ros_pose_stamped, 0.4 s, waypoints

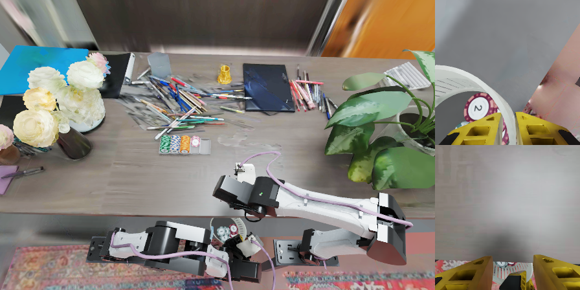R 155 -81 126, 44 7 -89, 5 -100 -5, 30. L 50 -104 -93, 62 -34 -71, -72 -61 -34, 10. Camera -107 8 869, 52 -2 -86, 1 -100 2
right_pose: {position: {x: 0.1548, y: -0.0807, z: 0.1264}, orientation: {x: -0.973, y: -0.018, z: -0.227, w: 0.030}}
right_gripper: {position: 0.0300}
left_pose: {position: {x: 0.0497, y: -0.1040, z: -0.0928}, orientation: {x: 0.810, y: -0.444, z: 0.382, w: 0.001}}
left_gripper: {position: 0.0097}

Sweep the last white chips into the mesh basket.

right_pose: {position: {x: 0.1516, y: -0.1069, z: 0.1416}, orientation: {x: -0.978, y: -0.011, z: -0.206, w: 0.001}}
right_gripper: {position: 0.0298}
left_pose: {position: {x: 0.0497, y: -0.1040, z: -0.0928}, orientation: {x: 0.810, y: -0.445, z: 0.382, w: 0.001}}
left_gripper: {position: 0.0048}
